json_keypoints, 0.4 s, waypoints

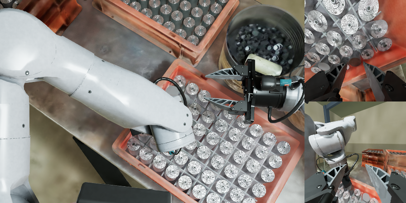R 326 -130 303, 0 100 -2, 100 0 0, 48. L 290 -11 120, 26 13 -96, -44 90 0, 40. Camera 69 -32 999, 29 3 -96, 11 -99 0
{"right": {"points": [325.4, -249.7, 304.8, 291.5, -129.6, 302.7, 359.6, -129.8, 302.8]}, "left": {"points": [259.0, -26.0, 234.6, 277.2, 16.5, 119.8, 303.7, -37.6, 119.8]}}

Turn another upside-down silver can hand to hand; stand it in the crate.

{"right": {"points": [325.3, -249.6, 304.8, 291.5, -129.6, 302.7, 359.4, -129.7, 302.8]}, "left": {"points": [265.2, -27.1, 233.8, 284.3, 16.4, 119.5, 311.1, -37.1, 119.3]}}
